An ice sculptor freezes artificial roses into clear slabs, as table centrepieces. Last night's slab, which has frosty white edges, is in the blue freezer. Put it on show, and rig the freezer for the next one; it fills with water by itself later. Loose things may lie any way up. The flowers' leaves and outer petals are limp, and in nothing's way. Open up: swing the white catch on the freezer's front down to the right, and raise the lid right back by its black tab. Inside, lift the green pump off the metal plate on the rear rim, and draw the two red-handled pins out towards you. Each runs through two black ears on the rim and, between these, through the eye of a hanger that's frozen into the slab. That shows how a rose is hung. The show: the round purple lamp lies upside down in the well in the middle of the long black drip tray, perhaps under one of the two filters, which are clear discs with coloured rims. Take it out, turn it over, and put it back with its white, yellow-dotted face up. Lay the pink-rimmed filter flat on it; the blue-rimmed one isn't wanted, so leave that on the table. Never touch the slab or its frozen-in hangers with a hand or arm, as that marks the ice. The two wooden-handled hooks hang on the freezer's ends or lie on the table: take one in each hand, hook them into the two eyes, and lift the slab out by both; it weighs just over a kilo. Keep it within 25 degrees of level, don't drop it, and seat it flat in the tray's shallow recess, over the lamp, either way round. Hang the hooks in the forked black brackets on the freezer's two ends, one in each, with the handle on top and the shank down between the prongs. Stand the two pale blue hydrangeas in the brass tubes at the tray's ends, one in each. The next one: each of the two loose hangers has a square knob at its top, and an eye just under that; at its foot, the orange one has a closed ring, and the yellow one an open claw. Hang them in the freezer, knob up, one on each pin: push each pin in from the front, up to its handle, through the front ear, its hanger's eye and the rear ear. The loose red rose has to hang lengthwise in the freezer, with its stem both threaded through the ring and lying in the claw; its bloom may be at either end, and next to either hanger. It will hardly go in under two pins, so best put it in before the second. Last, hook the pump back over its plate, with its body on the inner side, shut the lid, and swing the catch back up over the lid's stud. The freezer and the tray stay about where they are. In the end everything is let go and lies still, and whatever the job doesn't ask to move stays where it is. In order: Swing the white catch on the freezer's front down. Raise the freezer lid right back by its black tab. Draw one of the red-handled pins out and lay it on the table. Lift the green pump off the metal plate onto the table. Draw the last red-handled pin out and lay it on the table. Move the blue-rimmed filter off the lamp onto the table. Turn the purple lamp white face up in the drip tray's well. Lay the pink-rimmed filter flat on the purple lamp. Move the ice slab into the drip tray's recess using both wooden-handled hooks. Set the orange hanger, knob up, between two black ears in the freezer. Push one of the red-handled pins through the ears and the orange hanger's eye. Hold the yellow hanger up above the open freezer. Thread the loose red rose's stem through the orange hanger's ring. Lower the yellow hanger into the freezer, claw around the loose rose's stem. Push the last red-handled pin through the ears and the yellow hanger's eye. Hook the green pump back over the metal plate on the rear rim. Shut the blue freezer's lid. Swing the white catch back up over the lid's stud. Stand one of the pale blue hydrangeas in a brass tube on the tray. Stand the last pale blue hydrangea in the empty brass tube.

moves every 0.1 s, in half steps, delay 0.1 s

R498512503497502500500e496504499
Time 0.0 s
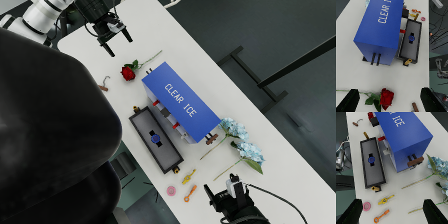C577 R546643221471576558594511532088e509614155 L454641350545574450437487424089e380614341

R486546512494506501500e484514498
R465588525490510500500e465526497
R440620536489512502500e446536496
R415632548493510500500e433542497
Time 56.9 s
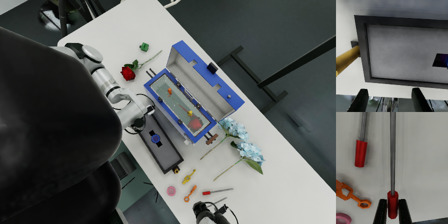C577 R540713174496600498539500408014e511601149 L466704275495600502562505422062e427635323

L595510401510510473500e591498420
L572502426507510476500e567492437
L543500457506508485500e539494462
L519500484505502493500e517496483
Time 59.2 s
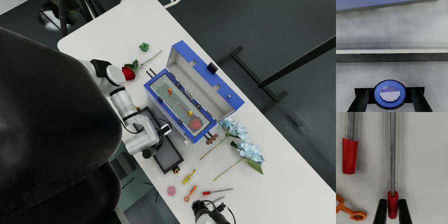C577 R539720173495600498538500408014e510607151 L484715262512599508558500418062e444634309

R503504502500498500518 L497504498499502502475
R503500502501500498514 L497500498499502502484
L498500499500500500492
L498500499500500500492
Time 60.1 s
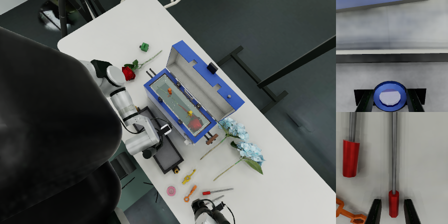C577 R539720174496600499539500408031e510608151 L484714261512599509557500418046e445634308

R502484494 L498480499
R501480496 L499474502
R502484497 L501478498
R501484496499500502530 L498480496
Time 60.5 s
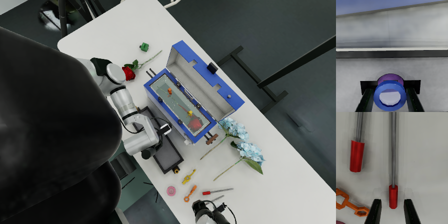C577 R540716174497600499539500408031e510604150 L484709261512599509557500418046e445633310

R500480497499500502530 L493476493
R502484497498500499519 L496480495
R502486497 L493482493
R500482497 L489478492
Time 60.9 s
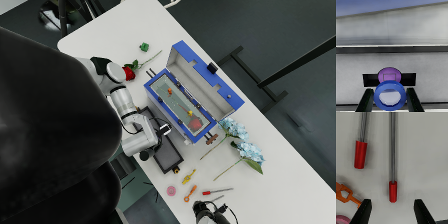C577 R540713174496600498539500408061e511602149 L483706261512599509557500418046e446633311

R501484498 L491482491e510490507
R501492496 L496494495e510490507
R501498496
hold
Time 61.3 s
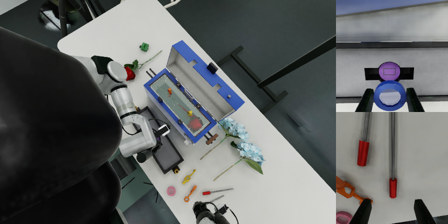C577 R540711174496600498539500408061e511600148 L482703259512599509557500418046e446632312

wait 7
L491500506496494502490e489504509
L467502516487474505490e458514529
L434502531477450511490e417524549
L409498549475434514490e381524560
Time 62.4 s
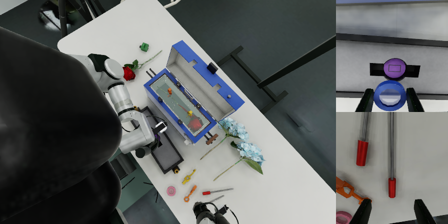C577 R540711173496600498539500408061e511600148 L477704262508600503568497426045e440633316

L396492564477424515490e357514563
L391484570482424514490e349498557
L397478569489432512490e357484546
L415476558496448509490e385478531
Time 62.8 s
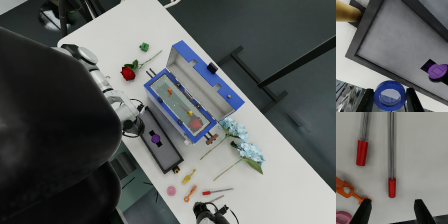C577 R540711173496600498539500408061e511600148 L454701276499600490597498477045e413635328

L447482536498468506490e428482518
L478492514499488502490e471492506
L496498502
hold
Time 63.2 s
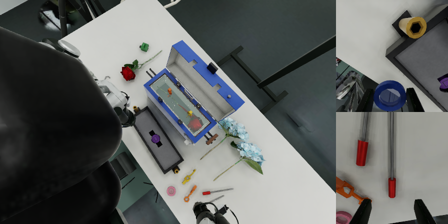C577 R540711173496600498539500408061e511600148 L447699281498599489599501490045e399631332

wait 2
L487522542509488501490e477490508
L446566638529466501490e425460526
L394588722548456502490e392430539
L389564696543468506490e412432531
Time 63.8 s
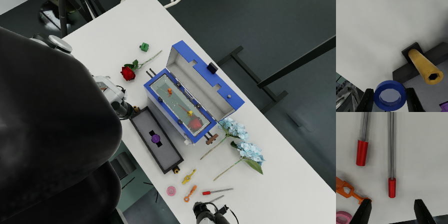C577 R540711173496600498539500408061e511600148 L438709305500600507600499509045e392627334

L440524592519488504490e461466514
L485504521
hold
hold
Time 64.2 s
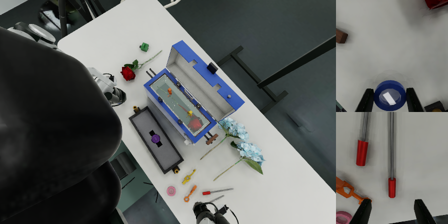C577 R540711173496600498539500408061e511600148 L431712316498599515599500515045e384621337

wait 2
L502512501
L500524500
L498522499
L498522499
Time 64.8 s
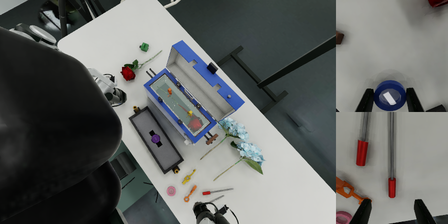C577 R540711173496600498539500408061e511600148 L431715317498599515599500514045e384622336

L500524500
L499516502
L500514500
L502518501
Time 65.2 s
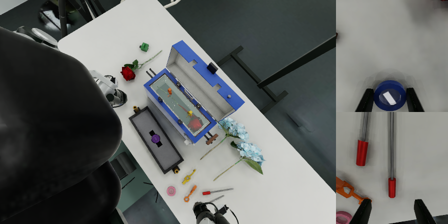C577 R540711173496600498539500408061e511600148 L431719317498599515599500515045e384623335

L500514500499500502518
L500506500502500501518
L501502498500500500513
hold
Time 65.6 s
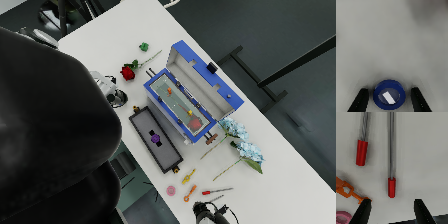C577 R540711173496600498539500408061e511600148 L431720317498599515599500514061e385624335

hold
hold
hold
L499488502
L499476502
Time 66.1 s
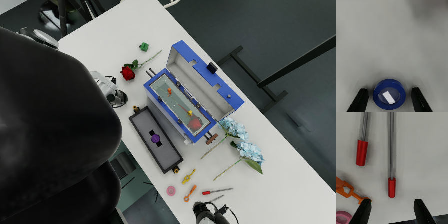C577 R540711173496600498539500408061e511600148 L431720317498599515599500514062e385624335

L503480500
L501480498
L500474497
L500480497
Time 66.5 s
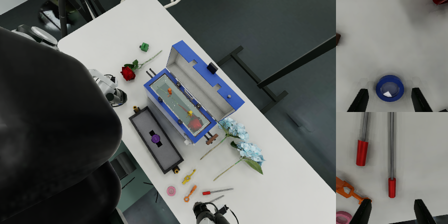C577 R540711173496600498539500408061e511600148 L431716317498599515599500514062e384622336

L500482497
L498476499
L501480498
L501492498
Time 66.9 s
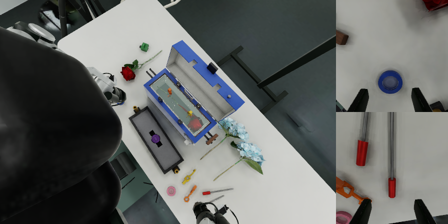C577 R540711173496600498539500408061e511600148 L431711317498599515599500514062e384620338

hold
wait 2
L519488459490508503500e520516497
L554458372470534511500e564546486
L576424309456562513500e605564476
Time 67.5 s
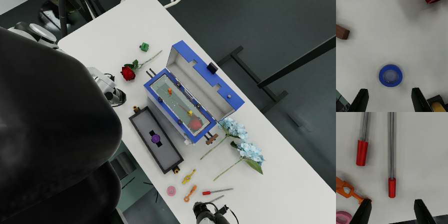C577 R540711173496600498539500408061e511600148 L434708306493600507600506504062e388623337

L559424344463560508500e595550479
L527462431483530503500e547520489
L508492486497506500500
hold
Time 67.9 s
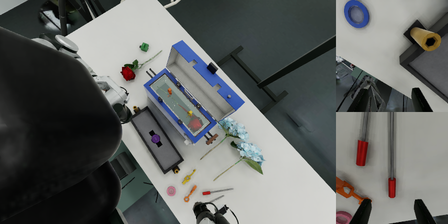C577 R540711173496600498539500408061e511600148 L441698287489599493597509477062e401630334

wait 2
L511506491498506499500e512506496
L542518468499518494500e548518485
L581530437498534489500e596528468
L612534415502552484500e635528451
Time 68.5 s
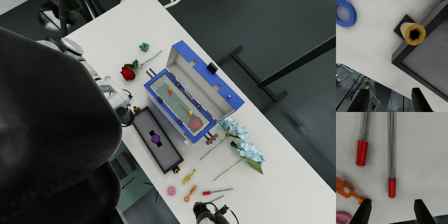C577 R540711173496600498539500408061e511600148 L447701282491599493595506469062e408632331

L624530409508564481500e657514437
L623522413515568479500e657496427
L614514429521564478500e639480425
L593508448522552479500e608474434
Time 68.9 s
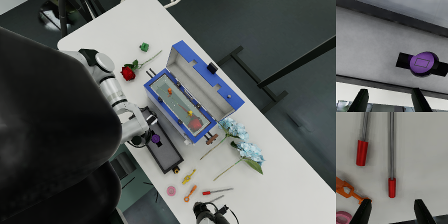C577 R540711173496600498539500408061e511600148 L471706264503600500573498431062e435634319

L560502471515534486500e566478456
L524500490506514495500e527490482
L506500499
hold
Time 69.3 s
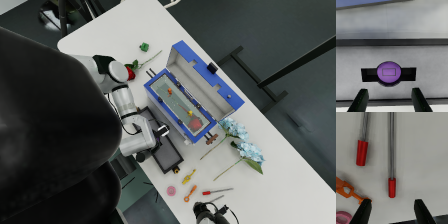C577 R540711173496600498539500408061e511600148 L481707259512599507557499418062e448631311

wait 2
L504510505
L509520509
L511524513
L510524510
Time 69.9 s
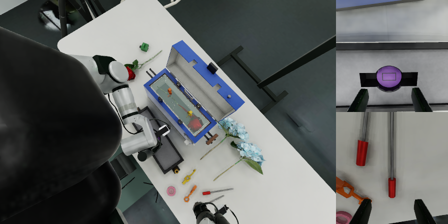C577 R540711173496600498539500408061e511600148 L483710260512599507558499418062e448631311

L505524506
L502522504
L500522503
L502522501
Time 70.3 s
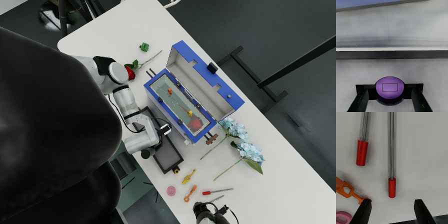C577 R540711173496600498539500408061e511600148 L484714261512599507558499418062e448632310

L500522500
L500520500
L500512500500502500475
L500504500500502500475
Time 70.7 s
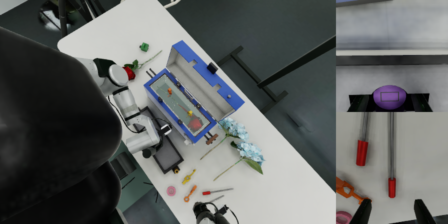C577 R540711173496600498539500408061e511600148 L484717261512599507558499418057e448632309

L500500500500500500484
L500500500500500500491
L500500500500500500492
L500500500500500500492
L500488500
L500476500
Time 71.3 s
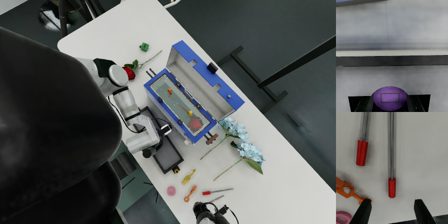C577 R540711173496600498539500408061e511600148 L484717261511599508557500418046e448632309

L501480498
L501480498
L500474500
L501478498
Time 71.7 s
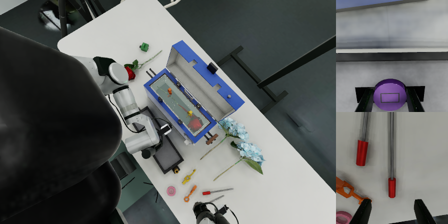C577 R540711173496600498539500408061e511600148 L484712261511599508557500418046e448631310

L498480496
L493476495
L496480495
L495482494
